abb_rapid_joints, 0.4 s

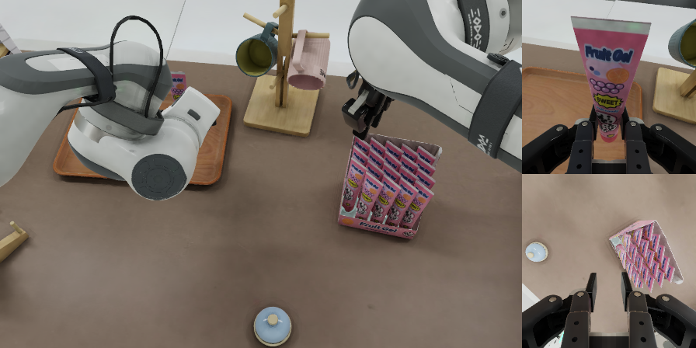R joints 68 1 -35 -96 0 100 -19, 481 -96 314, 3 4 -100, 80 -59 0, 30. L joints -19 1 -8 -131 102 153 -124, 616 237 158, 83 16 -54, 21 -98 3, 27. Camera 2 2 851, 57 7 -82, 12 -99 -1
T_ROB_R: MoveAbsJ [67.7,1.0,-34.9,-95.8,-0.3,99.5,-19.0], vmax, fine, tool0;
T_ROB_R: g_MoveTo 29.8;
T_ROB_L: MoveAbsJ [-19.2,0.6,-7.6,-130.8,102.3,153.1,-124.3], vmax, fine, tool0;
T_ROB_L: g_MoveTo 27.2;

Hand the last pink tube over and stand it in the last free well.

T_ROB_R: MoveAbsJ [67.4,7.2,-34.8,-81.3,2.4,88.4,-18.6], vmax, fine, tool0;
T_ROB_R: g_MoveTo 30.3;
T_ROB_L: MoveAbsJ [-22.1,-4.9,-10.4,-135.4,99.9,151.5,-122.6], vmax, fine, tool0;
T_ROB_L: g_MoveTo 0.0;
